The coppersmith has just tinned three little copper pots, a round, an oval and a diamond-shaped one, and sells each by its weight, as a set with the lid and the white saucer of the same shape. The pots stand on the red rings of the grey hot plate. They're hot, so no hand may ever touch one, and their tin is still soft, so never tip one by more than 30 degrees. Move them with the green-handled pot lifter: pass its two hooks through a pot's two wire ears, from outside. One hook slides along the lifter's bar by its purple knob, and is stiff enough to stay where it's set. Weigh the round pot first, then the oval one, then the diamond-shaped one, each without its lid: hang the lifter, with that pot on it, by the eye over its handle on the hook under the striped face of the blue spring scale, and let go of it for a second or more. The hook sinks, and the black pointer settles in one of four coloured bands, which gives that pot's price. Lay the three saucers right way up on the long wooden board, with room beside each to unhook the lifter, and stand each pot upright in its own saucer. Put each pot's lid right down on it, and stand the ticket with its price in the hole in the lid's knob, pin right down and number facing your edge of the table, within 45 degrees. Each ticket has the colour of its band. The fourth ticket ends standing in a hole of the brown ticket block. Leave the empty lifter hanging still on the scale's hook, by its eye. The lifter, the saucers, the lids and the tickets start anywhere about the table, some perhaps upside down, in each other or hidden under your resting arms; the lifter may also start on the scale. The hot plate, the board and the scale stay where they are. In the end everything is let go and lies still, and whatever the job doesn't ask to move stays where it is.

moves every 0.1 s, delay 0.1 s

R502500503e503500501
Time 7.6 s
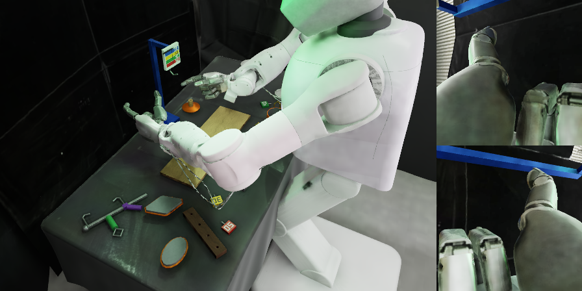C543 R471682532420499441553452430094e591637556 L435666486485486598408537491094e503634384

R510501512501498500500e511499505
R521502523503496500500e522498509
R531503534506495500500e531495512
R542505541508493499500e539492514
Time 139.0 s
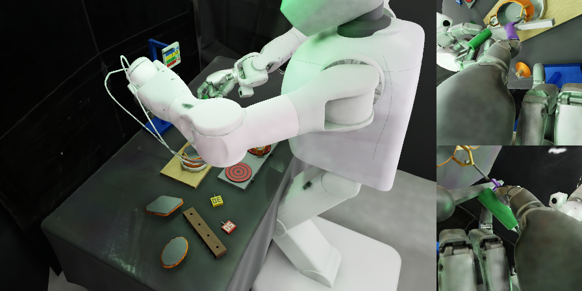C543 R487673492458552426581484443016e594632560 L458666473551585510423540549032e497613383

hold
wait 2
R500502499 L502503501
R500504498500501499490 L504506502
R500505498 L506508502
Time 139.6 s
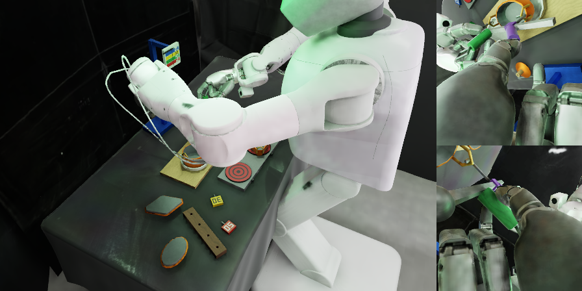C543 R487674492458552426580483443016e594632560 L459666473551586510423540550032e497613383

R500506499500501499490 L506509502
R500507500 L505509502
R500508500 L505508502e500496500
R499508500 L505508502e499495499
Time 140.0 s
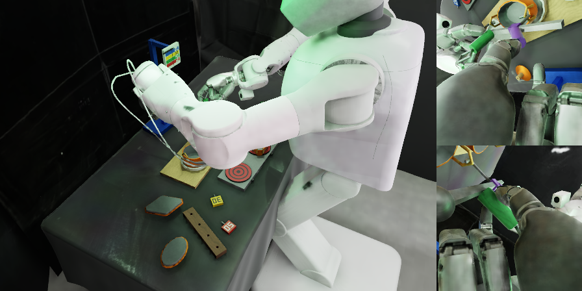C543 R487676491458553426580482442016e593633559 L461670474551585510423540550032e497614383

R499507500 L504507502
R500507500 L505507502
R500507500 L506508502
R500504500 L503505501
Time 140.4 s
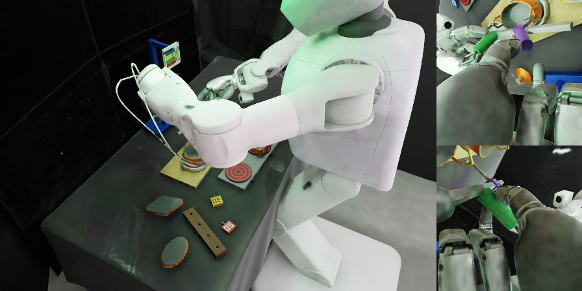C543 R486680491458553426580482442016e593634558 L464673475551586510423540550032e497613383

R500504500 L503505500
R500505500 L504506501
R500505500 L504507501
R500504500 L502505501
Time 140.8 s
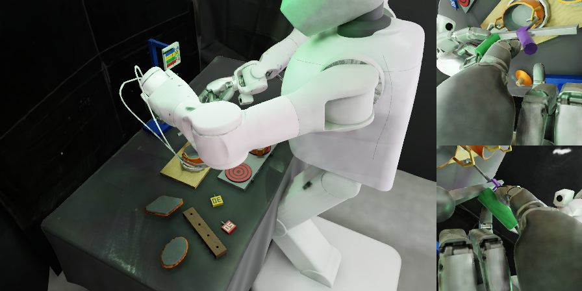C543 R486681491458552426580482442016e593635558 L465675475551585510423540550032e497614383

R500503500 L502504500
R500502500 L503505500
R500502500 L502506500
R501502500 L502505500
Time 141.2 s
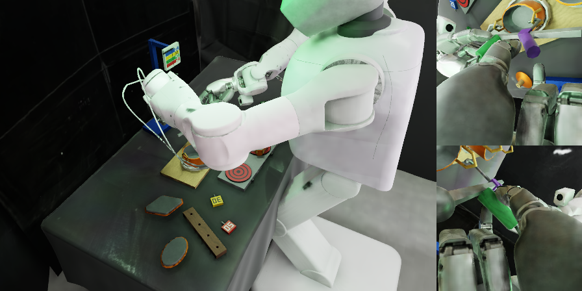C543 R486682491458552426580482442016e593635558 L466677476551585510423540550032e498615383

R501502500 L502503500
L501503500
L501504500
L501504500
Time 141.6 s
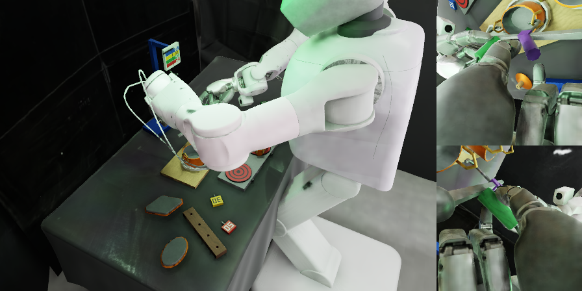C543 R486682491458552426580482442016e593636558 L467678476551585510423540550032e498615383

L501504500
L502504500
L502504500
L501503500
